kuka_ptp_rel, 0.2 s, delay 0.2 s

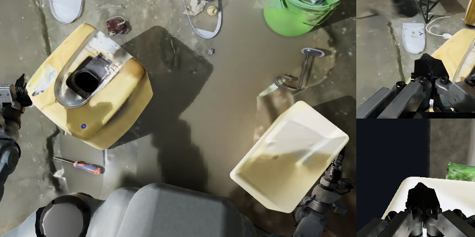R joints -72 67 40 40 102 -21 -79, 383 -516 254, 91 -7 40, 40 -3 -92, 0. L joints 149 -45 -85 -122 -72 -2 -7, 337 568 433, 88 24 -42, 26 -97 0, 0. Camera 104 17 1443, 20 5 -98, 23 -97 0

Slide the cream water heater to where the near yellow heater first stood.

R: PTP_REL {A1 0.48, A2 -0.45, A3 -0.46, A4 -0.83, A5 -0.04, A6 -0.82, A7 -0.45}
